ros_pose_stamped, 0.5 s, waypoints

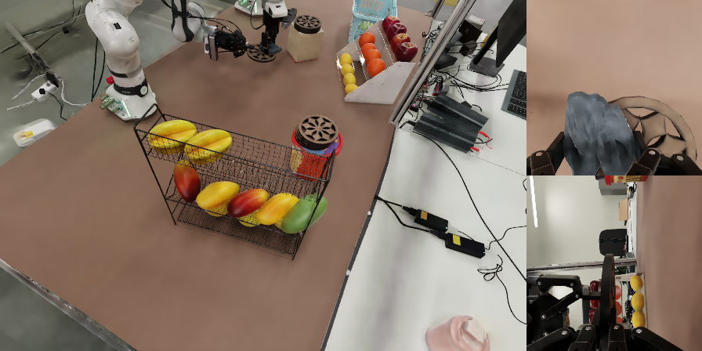R 266 -57 140, 100 7 0, 0 0 -100, 10. L 341 -15 146, 1 2 -100, 7 -100 -1, 75. Camera 855 -1143 871, -23 54 -81, 88 47 6
right_pose: {position: {x: 0.2663, y: -0.0569, z: 0.1397}, orientation: {x: -0.519, y: 0.482, z: -0.481, w: 0.516}}
right_gripper: {position: 0.0104}
left_pose: {position: {x: 0.3413, y: -0.0146, z: 0.1462}, orientation: {x: -0.999, y: -0.035, z: -0.008, w: 0.007}}
left_gripper: {position: 0.0751}

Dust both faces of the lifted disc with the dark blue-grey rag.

right_pose: {position: {x: 0.2667, y: -0.0563, z: 0.1404}, orientation: {x: -0.517, y: 0.481, z: -0.483, w: 0.517}}
right_gripper: {position: 0.0004}
left_pose: {position: {x: 0.3353, y: -0.0413, z: 0.1397}, orientation: {x: -1.000, y: -0.031, z: 0.000, w: 0.000}}
left_gripper: {position: 0.0353}
